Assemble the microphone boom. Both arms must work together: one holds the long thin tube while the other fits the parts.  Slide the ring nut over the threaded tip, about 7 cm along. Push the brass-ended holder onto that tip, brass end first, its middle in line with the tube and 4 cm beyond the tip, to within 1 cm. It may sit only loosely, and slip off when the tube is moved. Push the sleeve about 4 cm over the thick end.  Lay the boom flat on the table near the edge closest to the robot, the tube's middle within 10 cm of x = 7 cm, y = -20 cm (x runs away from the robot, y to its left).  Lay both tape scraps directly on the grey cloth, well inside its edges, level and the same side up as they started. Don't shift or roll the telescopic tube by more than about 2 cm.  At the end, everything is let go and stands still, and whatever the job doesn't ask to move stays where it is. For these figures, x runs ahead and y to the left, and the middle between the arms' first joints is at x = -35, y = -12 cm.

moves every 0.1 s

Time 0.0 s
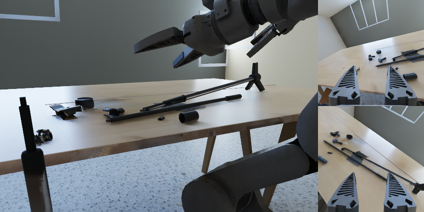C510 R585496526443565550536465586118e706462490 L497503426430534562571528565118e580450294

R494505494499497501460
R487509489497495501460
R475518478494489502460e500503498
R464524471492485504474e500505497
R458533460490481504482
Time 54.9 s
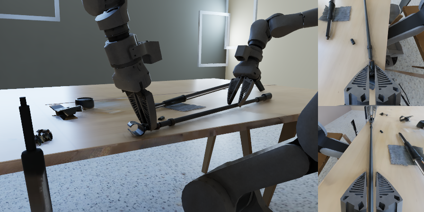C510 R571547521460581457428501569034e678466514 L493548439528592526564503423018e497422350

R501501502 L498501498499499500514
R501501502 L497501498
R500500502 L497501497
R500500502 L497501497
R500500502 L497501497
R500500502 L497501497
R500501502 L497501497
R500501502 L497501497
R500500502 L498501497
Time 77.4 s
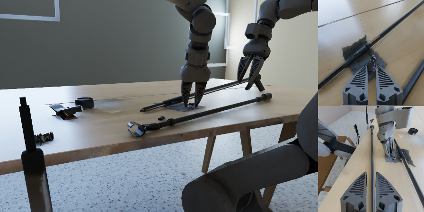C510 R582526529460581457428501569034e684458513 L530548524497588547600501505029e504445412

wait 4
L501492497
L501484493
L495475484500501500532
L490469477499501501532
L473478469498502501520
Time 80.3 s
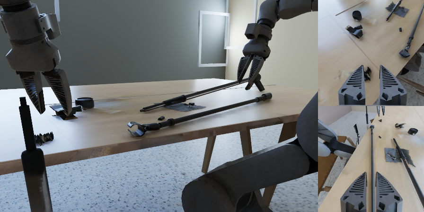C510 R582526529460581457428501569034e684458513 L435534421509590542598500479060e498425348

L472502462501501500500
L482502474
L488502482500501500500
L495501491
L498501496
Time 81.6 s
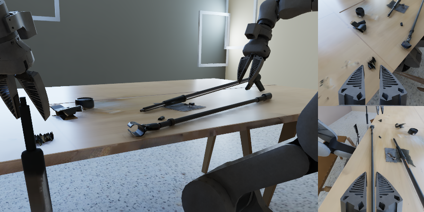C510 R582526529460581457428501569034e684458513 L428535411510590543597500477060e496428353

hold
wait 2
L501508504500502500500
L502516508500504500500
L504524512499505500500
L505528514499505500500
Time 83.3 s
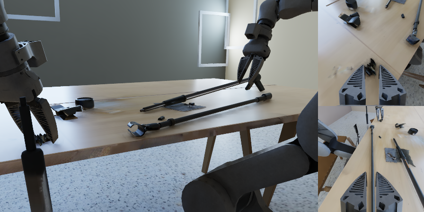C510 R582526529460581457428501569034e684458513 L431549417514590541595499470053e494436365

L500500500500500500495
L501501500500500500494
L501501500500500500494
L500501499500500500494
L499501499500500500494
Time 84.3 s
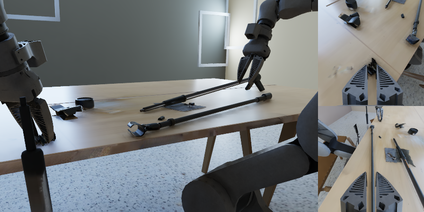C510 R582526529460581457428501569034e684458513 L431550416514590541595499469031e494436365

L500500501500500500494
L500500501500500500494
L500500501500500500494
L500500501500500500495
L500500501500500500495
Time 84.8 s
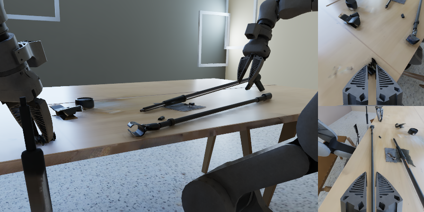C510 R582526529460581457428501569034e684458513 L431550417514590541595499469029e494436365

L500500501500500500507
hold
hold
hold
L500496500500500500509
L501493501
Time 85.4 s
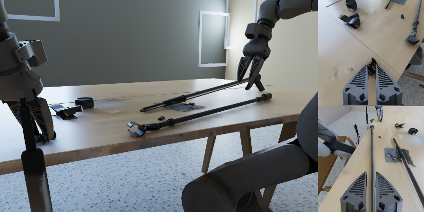C510 R582526529460581457428501569034e684458513 L431549417514590542595499469029e494435364

L505494505
L507496508499498500500
L516498518500497500500
L523499526500496500500
L531499533500496500500
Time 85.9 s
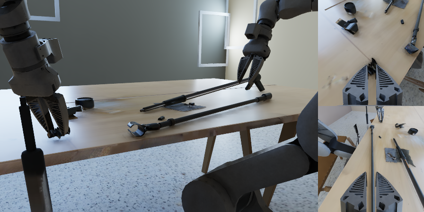C510 R582526529460581457428501569034e684458513 L439548426513590542596499472029e495431356

L534498538500495500500
L537499539500495500500
L537499539499495500500
L536498539499496500500
L536498541500496500500
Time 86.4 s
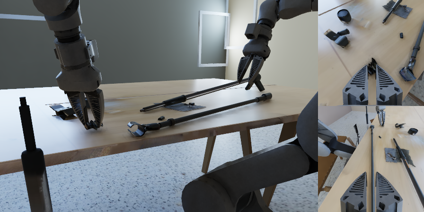C510 R582526529460581457428501569034e684458513 L456547446509590542598500481029e496429354

L537499542500496500500
L538500541500496500500
L539501540500496500500e497513513
L539502539499496500500e497516516
L544509535498497499500
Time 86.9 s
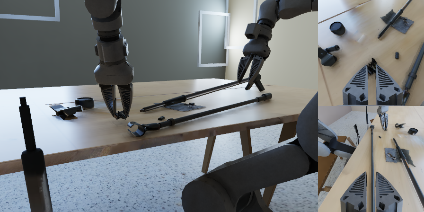C510 R582526529460581457428501569034e684458513 L473546467504590544599501489029e494433361

L543506537499497499500
L540502540
L540503540
L540501541
L538501541
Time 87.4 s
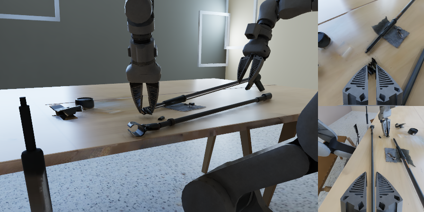C510 R582526529460581457428501569034e684458513 L491546488503590544600501492029e493439376

L538501541
L538501542
L536501539
L533501536
L530501534
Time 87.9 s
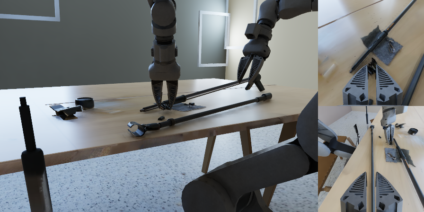C510 R582526529460581457428501569034e684458513 L507546507503590544600501491029e497444395

L529501534
L528500533e513495537
L527500532e514492536
L516496529
L512498520
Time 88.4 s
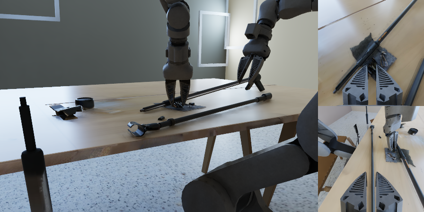C510 R582526529460581457428501569034e684458513 L518547521504590543600500491029e502443409

L507503509
L502505504e502494506
L499504502e501493504
L497497503
L498498501
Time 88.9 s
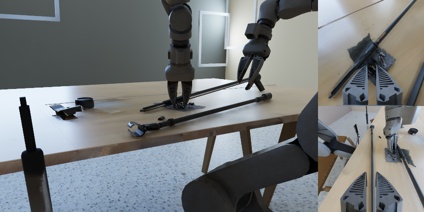C510 R582526529460581457428501569034e684458513 L520548522504590543600500491029e504442412

hold
hold
L499500501500500500514
L499500501500500500510
L500499501500500500506
hold
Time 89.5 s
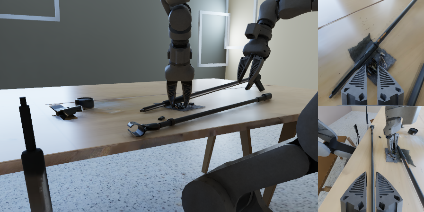C510 R582526529460581457428501569034e684458513 L519548522504590543600500491038e503441412

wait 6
L500492496
L500485493
L498471486
L497461482
L496459484e489473484
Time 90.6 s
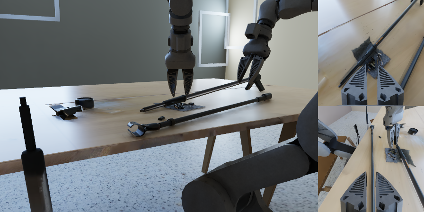C510 R582526529460581457428501569034e684458513 L520536517504590543600499491038e500437407

L496462486e492469488
L493468494
L495478497
L499490496
L499496498e499490499
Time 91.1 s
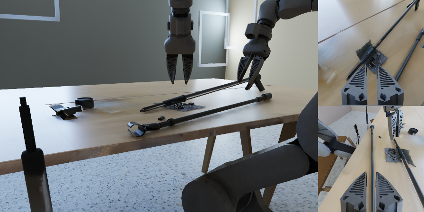C510 R582526529460581457428501569034e684458513 L518526514503590543600500491038e498429404

Le500492500
L500497502
L502498501
L503499500
L502500500
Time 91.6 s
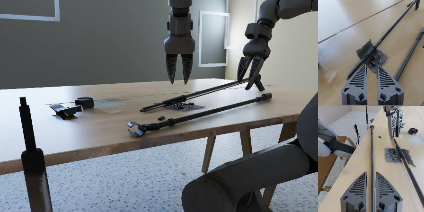C510 R582526529460581457428501569034e684458513 L518525514503590543600501491038e498427404

hold
hold
hold
hold
hold
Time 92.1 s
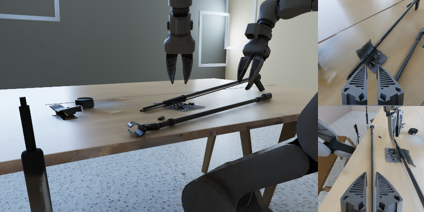C510 R582526529460581457428501569034e684458513 L518525514503590543600501491038e498427404

hold
hold
hold
hold
hold
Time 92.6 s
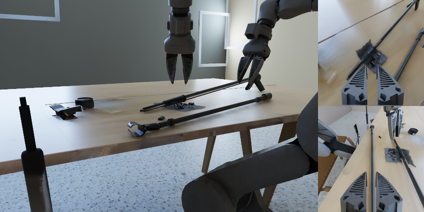C510 R582526529460581457428501569034e684458513 L518525514503590543600501491038e498427404

hold
hold
hold
hold
hold
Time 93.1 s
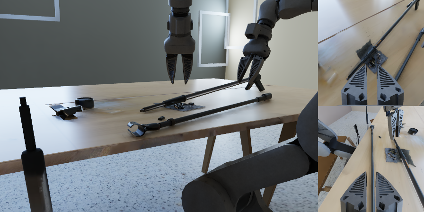C510 R582526529460581457428501569034e684458513 L518525514503590543600501491038e498427404

done
